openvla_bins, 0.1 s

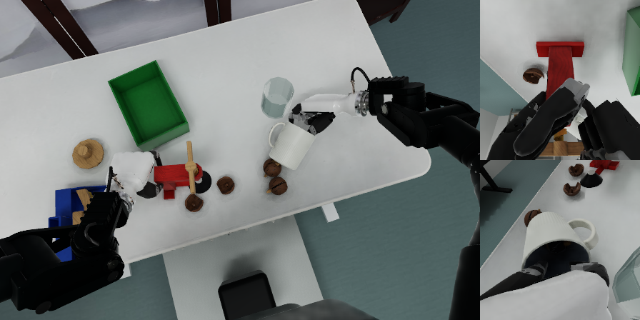R 142 -62 804, -49 74 45, -64 -66 40, 27, tips -18 136 186, -14 180 189, -25 143 149, -46 147 143, -68 151 138. L -179 36 732, 49 18 85, -9 -96 26, 36, tips 44 115 189, 44 188 193, 49 130 148, 69 135 140, 89 138 129. Camera 810, 0 -27 -96

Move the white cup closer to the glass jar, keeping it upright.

131 126 126 135 132 127 168 128 127 128 128 128 128 128 128 128 128 128 128 128 128 128 128 128 128 128 128 128 46 128 128 128 128 128 128 128 128 128 128 128 128 128 128 128
